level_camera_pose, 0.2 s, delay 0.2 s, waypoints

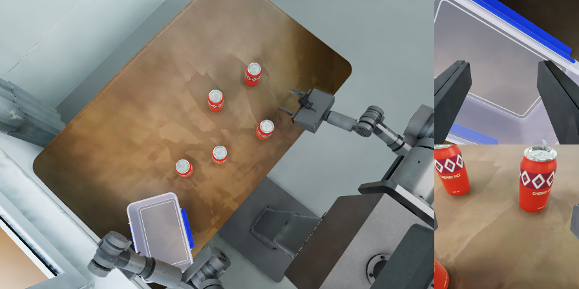R 271 1152 409, -76 41 50, 56 3 83, 80. L -298 1137 -146, 2 100 2, -72 0 69, 38. Camera 1316, 0 98 20, 100 0 0
R568788352424541550556503583080 L426784214502600502428500569038

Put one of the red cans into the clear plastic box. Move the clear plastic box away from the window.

R545786340418549529534503594080 L426787239514599500452506588033
